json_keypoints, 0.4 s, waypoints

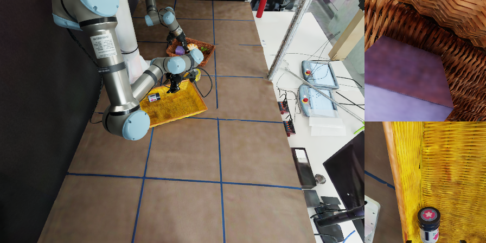R 272 -271 129, -56 6 -82, 35 -88 -31, 62. L 384 260 32, 47 7 -88, -15 99 0, 66. Camera 425 -1136 1004, -4 57 -82, 100 6 -1
{"right": {"points": [339.4, -278.7, 228.0, 257.4, -235.3, 141.7, 286.3, -307.6, 116.6]}, "left": {"points": [327.8, 251.7, 137.8, 377.7, 303.0, 32.2, 391.0, 217.9, 32.3]}}

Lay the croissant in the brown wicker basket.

{"right": {"points": [330.9, -277.1, 215.8, 249.1, -233.5, 129.2, 277.9, -305.8, 104.2]}, "left": {"points": [328.2, 251.6, 138.3, 376.3, 313.6, 32.8, 392.0, 207.4, 32.2]}}
